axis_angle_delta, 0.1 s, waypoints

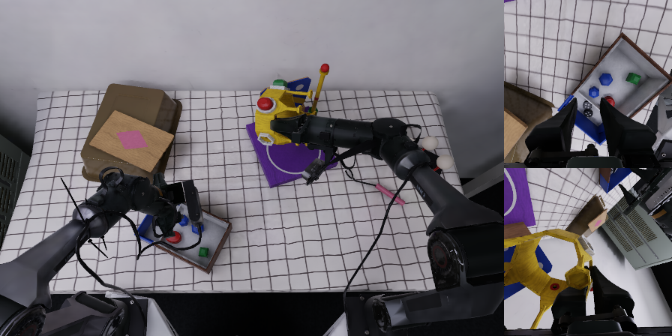R 373 -66 247, 36 87 -32, -65 48 59, 5. L 231 169 100, 15 -19 -97, -97 -23 -10, 37. Camera 0 3 850, 41 -2 -91, -1 -100 1

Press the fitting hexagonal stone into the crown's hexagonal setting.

right position: 0.9 -0.8 1.4; rotation: 0.50 0.25 -0.83 4.3; gripper: 0.0
left position: -0.7 0.1 0.0; rotation: 0.03 0.99 -0.10 1.4; gripper: 3.6
